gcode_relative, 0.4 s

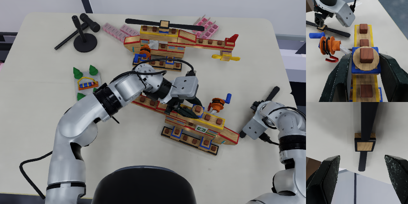R 328 -369 53, 35 -34 -87, 67 75 -2, 55. L 276 -119 183, -30 -82 -49, -94 35 0, 31. Camera 63 -5 700, 42 1 -91, 1 -100 0

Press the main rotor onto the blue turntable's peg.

T1 G91 G1 X0.0 Y0.0 Z0.0 A0.0 B0.0 C0.0 S55.9
T2 G91 G1 X0.1 Y0.6 Z-0.6 A0.4 B0.2 C0.6 S0.0
